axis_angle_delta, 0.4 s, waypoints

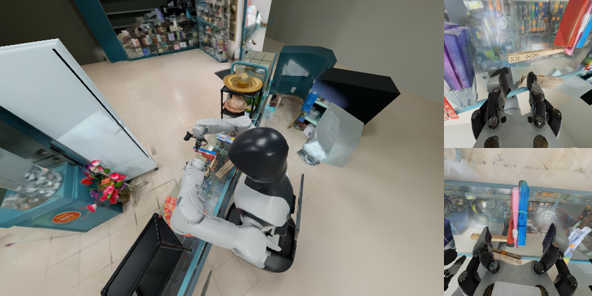R 560 -263 108, 17 1 -99, 8 -100 0, 112. L 409 -61 96, 9 -33 -94, -3 -94 33, 36. Camera 84 307 1041, 25 -54 -80, -91 -41 -1

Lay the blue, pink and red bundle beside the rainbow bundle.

right position: 0.0 0.0 0.1; rotation: -0.88 -0.06 0.46 0.1; gripper: 11.2
left position: -0.4 -0.8 -1.0; rotation: -0.41 0.85 0.33 1.4; gripper: 3.6
